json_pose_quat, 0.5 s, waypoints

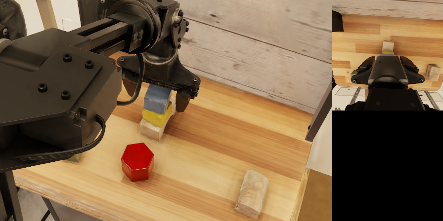R 312 10 82, 2 1 -100, 5 -100 -1, 55. Camera -3 -122 640, 46 18 -87, 36 -93 0
{"arm": {"position": [0.312, 0.010, 0.082], "rotation": [0.003, -1.000, -0.023, -0.012], "gripper": 0.055}}

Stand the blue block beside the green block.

{"arm": {"position": [0.310, 0.011, 0.081], "rotation": [0.004, -1.000, -0.019, -0.010], "gripper": 0.056}}
